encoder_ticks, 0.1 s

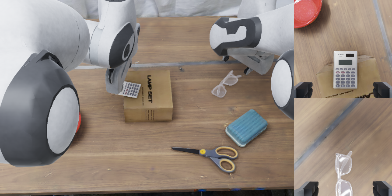R joints -1 41 -1 -96 1 137 87, 680 -281 98, 1 0 -100, -71 -70 0, 70. L joints -5 24 -11 -113 6 137 -48, 593 87 167, 1 -1 -100, 96 -27 1, 78. Camera 11 43 874, 57 -2 -82, -4 -100 0
2036,2509,2031,955,2061,3607,3041,70,1994,2322,1924,759,2118,3611,1496,78

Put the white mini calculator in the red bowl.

2043,2523,2025,971,2068,3600,3043,72,1986,2333,1930,771,2126,3604,1488,78
